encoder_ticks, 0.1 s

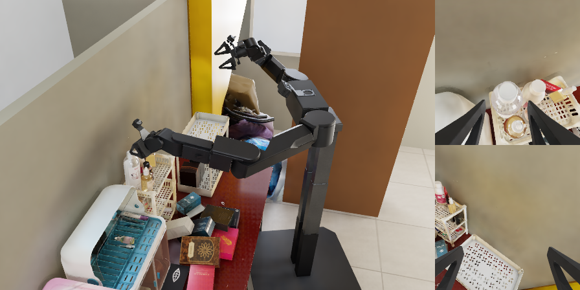R joints -104 74 62 -141 -68 -45 82, 344 -298 711, 93 0 -36, 12 -95 29, 99. L joints 88 -28 -74 46 82 -18 -44, 727 179 553, 68 -48 -56, -58 -82 0, 49. Camera 552 1504 1459, -9 -82 -56, -99 11 0
862,2889,2751,449,1272,1530,2981,99,3051,1727,1204,2571,2978,1847,1544,49

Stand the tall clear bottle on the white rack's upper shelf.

862,2889,2751,449,1272,1530,2981,99,3043,1757,1194,2525,2966,1831,1561,50
